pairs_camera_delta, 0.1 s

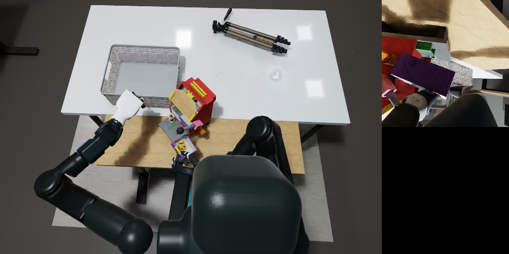R -47 111 1025, -35 -50 80, -83 56 -1, 9, tips -32 67 212, -23 95 205, -28 67 143, -46 80 131, -69 90 130. L -216 -102 1051, 21 -24 95, 42 -86 -31, 17, tips 8 75 217, 2 113 213, 16 73 152, 34 84 140, 58 94 142. Camera 1137, -1 -39 -92

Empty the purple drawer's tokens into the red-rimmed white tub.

R: position x=+27 y=+5 z=-11 rotation rx=-2.9 ry=-0.7 rz=+3.3 grip=-9 thumb thumb_x=+0 thumb_y=+0 thumb_z=+0 | L: position x=+17 y=-26 z=-11 rotation rx=-0.1 ry=+1.9 rz=-3.7 grip=-17 thumb thumb_x=+0 thumb_y=+0 thumb_z=+0 index index_x=+0 index_y=+0 index_z=+0 little little_x=+0 little_y=+0 little_z=+0
